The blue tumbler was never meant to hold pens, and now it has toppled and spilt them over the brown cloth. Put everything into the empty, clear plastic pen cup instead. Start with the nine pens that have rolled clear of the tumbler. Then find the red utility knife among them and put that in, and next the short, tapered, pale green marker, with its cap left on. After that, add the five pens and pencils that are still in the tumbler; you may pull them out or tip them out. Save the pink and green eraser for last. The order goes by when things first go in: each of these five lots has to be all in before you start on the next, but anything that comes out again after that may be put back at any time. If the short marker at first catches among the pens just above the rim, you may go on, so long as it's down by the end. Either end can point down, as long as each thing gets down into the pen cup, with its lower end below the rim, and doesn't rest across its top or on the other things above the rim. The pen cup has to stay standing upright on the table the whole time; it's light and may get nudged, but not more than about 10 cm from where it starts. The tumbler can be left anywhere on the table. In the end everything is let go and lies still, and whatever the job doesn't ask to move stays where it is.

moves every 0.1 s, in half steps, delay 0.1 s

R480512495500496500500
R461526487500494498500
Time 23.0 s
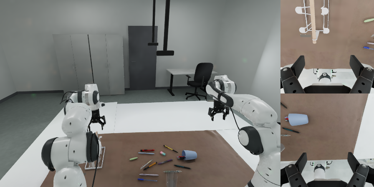C521 R647653491506599486600495507088e639609385 L417665477505599485599497511088e428609370

R439542480500488498500
R428552471500484496500
R423554461502482494500
R445538460502488494500
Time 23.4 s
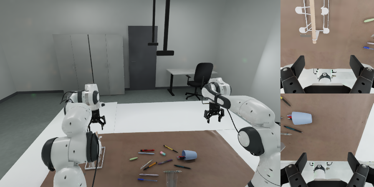C521 R638659491507599485599495513088e638608384 L417665477505599485599497511088e428609370

R449538458505486492500
R451538459505484492500
R443546458505482492500
R454538463503484492500
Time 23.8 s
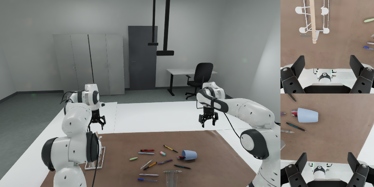C521 R628665487509599486598494521088e637607380 L417665477505599485599497511088e428609370

R452540463503484490492
R450542464503482490492
R442546464505480490492
R456538467505484490500
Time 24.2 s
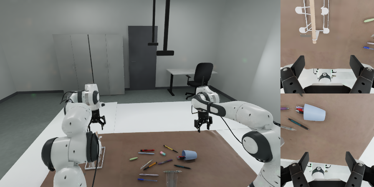C521 R618672484512598486595492531081e635607377 L417665477505599485599497511088e428609370

R456538467505484490494
R454540465503482490494
R446544464503478490494
R458536469503482492500
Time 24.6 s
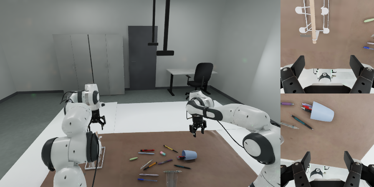C521 R608679480516598487591490540075e634607376 L417665477505599485599497511088e428609370

R456538471503480490494
R454540473503480490494
R446546472503476490494
R457538477503480492500
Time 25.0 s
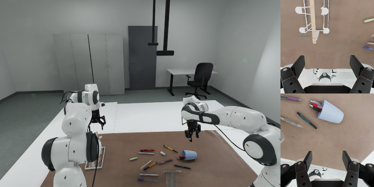C521 R599685476520597488586488549069e633607375 L417665477505599485599497511088e428609370

R455544479501478490493
R453548483501476490493
R443554482499472490493
R453546489499478490500
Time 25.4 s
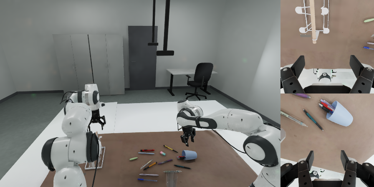C521 R591691472524597490580486558062e631607375 L417665477505599485599497511088e428609370

R451548489499474490493
R449550490497472490493
R441556488497468490493
R453546491497474490500
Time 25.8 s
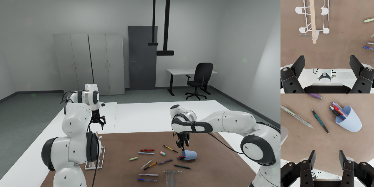C521 R582698469529595492572484568055e628608378 L417665477505599485599497511088e428609370

R451548491495472490493
R449550490495468490493
R442552492493466489493
R436556492491460487491
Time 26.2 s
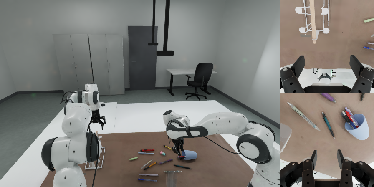C521 R574706465534594493561483577048e625609383 L417665477505599485599497511088e428609370

R432560493489458485492
R440550500491464487492
R438552500487460485494
R438554500485456485495
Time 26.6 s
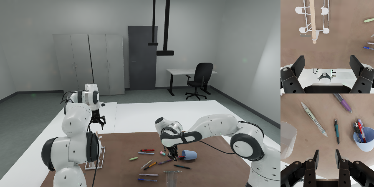C521 R565715462541591496545484588039e620612388 L417665477505599485599497511088e428609370

R454538503487466487495
R456538501485464485500
R460538503483462483500
R470526506487468485500
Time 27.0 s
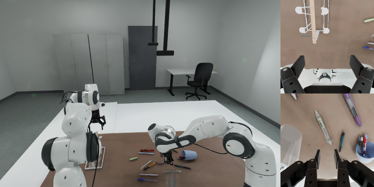C521 R557723460546589497527488595034e614616395 L417665477505599485599497511088e428609370

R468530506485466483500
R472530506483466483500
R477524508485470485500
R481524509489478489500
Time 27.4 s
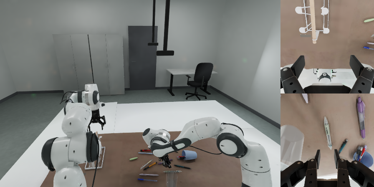C521 R553728458553585499511494599034e609620400 L417665477505599485599497511088e428609370

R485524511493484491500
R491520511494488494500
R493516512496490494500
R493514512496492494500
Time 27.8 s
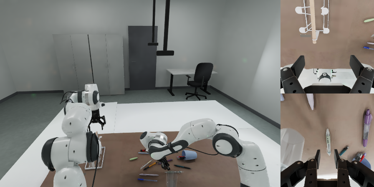C521 R552732458555584499504498600034e606623403 L417665477505599485599497511088e428609370

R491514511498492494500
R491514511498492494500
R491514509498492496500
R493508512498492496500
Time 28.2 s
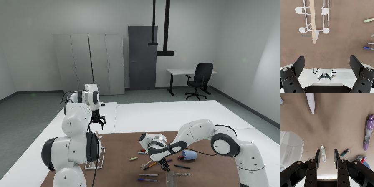C521 R551735458556583499502499600034e605625404 L417665477505599485599497511088e428609370

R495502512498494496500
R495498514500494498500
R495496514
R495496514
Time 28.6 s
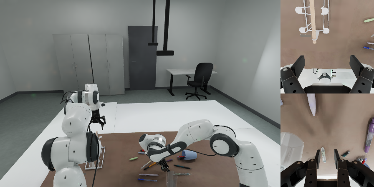C521 R551736458556583499501500600034e605625404 L417665477505599485599497511088e428609370

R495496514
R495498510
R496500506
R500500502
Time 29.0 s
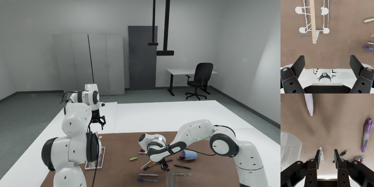C521 R551736459556583501499500600034e604626405 L417665477505599485599497511088e428609370

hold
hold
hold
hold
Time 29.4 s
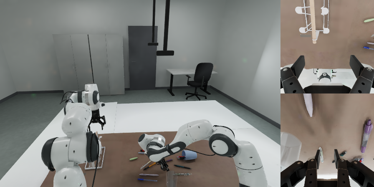C521 R550736459557582501499500600034e604626405 L417665477505599485599497511088e428609370

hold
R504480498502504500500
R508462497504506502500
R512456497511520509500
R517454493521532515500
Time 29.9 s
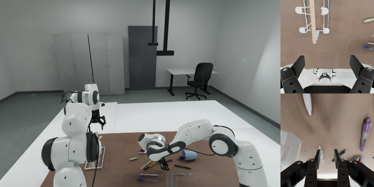C521 R551734460557582501500499600034e604626405 L417665477505599485599497511088e428609370

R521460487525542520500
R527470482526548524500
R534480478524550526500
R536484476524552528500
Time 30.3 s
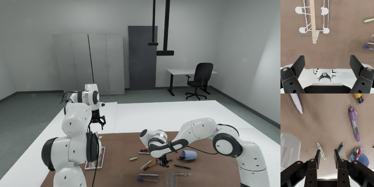C521 R550729462552585502516488598034e607622401 L417665477505599485599497511088e428609370

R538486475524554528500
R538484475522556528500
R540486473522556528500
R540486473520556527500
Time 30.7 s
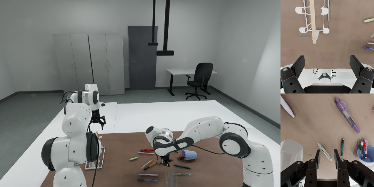C521 R553727461543590501540480589034e613617396 L417665477505599485599497511088e428609370

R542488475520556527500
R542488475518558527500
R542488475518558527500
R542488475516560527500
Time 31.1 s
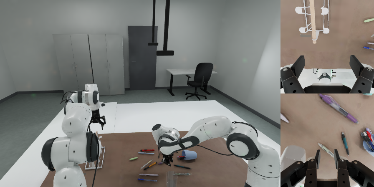C521 R556725461533594501562477575034e618613390 L417665477505599485599497511088e428609370

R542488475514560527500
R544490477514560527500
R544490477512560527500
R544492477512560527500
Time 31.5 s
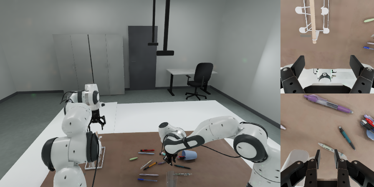C521 R560724460524597500581480555034e623610384 L417665477505599485599497511088e428609370

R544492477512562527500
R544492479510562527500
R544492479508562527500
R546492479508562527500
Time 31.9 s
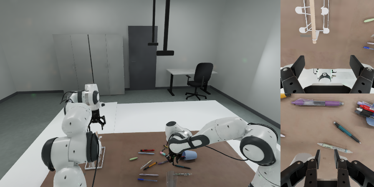C521 R563723459514599499594487531034e627608378 L417665477505599485599497511088e428609370

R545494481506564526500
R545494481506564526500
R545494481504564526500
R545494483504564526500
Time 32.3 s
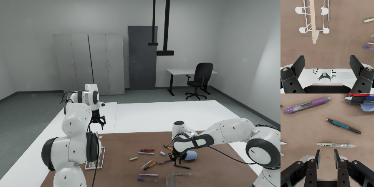C521 R567723458504600498600497505034e630606372 L417665477505599485599497511088e428609370

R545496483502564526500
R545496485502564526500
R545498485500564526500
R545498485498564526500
